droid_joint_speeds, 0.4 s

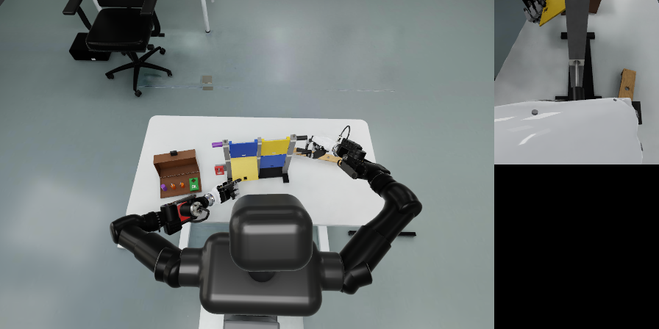R joints 93 -45 -26 72 -36 8 0, 509 -206 182, -9 76 -65, 99 12 0, 17, tips -54 118 196, -56 174 188, -64 128 153, -84 130 144, -104 131 134. L joints -38 41 -14 -104 -20 19 -6, 393 74 139, 60 -73 32, 51 5 -86, 2, tips 38 135 189, 46 172 196, 56 130 159, 76 134 150, 96 137 141. Camera -93 30 1190, 47 2 -88, 3 -100 -1

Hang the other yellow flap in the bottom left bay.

[0.02, 0.04, 0.02, 0.07, 0.03, -0.06, -0.09, 1.00, 0.000, 0.000, 0.000, 0.000, 0.000, 0.000, 0.000, 0.000, 0.000, 0.000, 0.000, 0.000, 0.000, 0.000, 0.000, 0.00, 0.00, 0.00, 0.00, 0.00, 0.00, 0.00, 1.00, 0.000, 0.000, 0.000, 0.000, 0.000, 0.000, 0.000, 0.000, 0.000, 0.000, 0.000, 0.000, 0.000, 0.000, 0.000]
